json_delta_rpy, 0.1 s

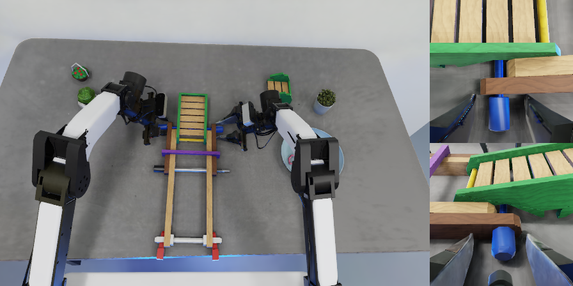R 505 -85 10, -1 91 -41, 100 1 -1, 49. L 507 94 16, 13 -52 -84, -99 0 -16, 47. Camera 3 -1 842, 48 -7 -88, -1 -100 8

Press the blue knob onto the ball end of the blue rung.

{"left": {"grip": 0.57}}
